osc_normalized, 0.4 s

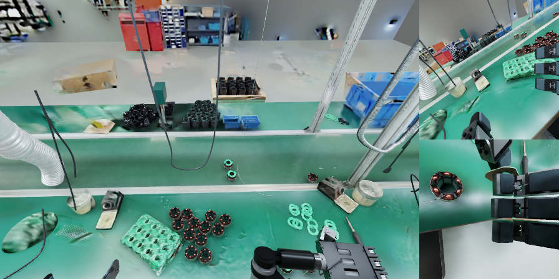R 281 -427 74, 15 -3 -99, 67 74 8, 0, tips -113 -76 121, -80 -74 108, -57 -92 108, -35 -109 101. L 218 409 141, 89 29 -35, 30 -95 -3, 114, tips -111 41 144, -161 174 130, -136 197 130, -109 215 122. Base. Camera 41 2 819, 75 0 -66, 0 -100 0

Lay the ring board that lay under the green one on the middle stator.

[0.064, 0.400, 0.048, 0.065, -0.278, 0.479, 1.00, 0.000, 0.000, 0.000, 0.000, 0.000, 0.000, 0.000, 0.000, 0.000, 0.000, 0.000, 0.000, 0.000, 0.000, 0.000, 0.000, 0.000, 0.000, -1.00, 0.000, 0.000, 0.000, 0.000, 0.000, 0.000, 0.000, 0.000, 0.000, 0.000, 0.000, 0.000, 0.000, 0.000, 0.000]
